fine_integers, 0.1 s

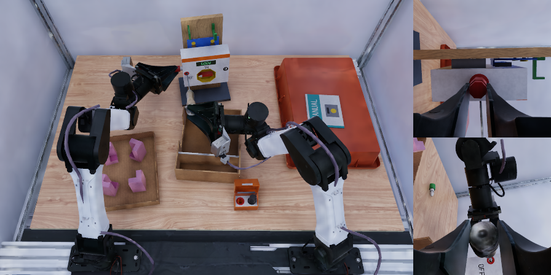R 375 67 176, -2 100 9, 14 -9 99, 33. L 553 138 170, 81 -59 1, -2 0 100, 18. Camera -164 10 947, 51 2 -86, 1 -100 -1
37469,6749,17632,-1138,-20391,-22324,3331,55341,13803,16982,14386,7223,7504,1835

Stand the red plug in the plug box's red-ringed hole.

37763,6513,17466,-1290,-20420,-22417,0,55231,14399,16887,14400,7295,7500,0
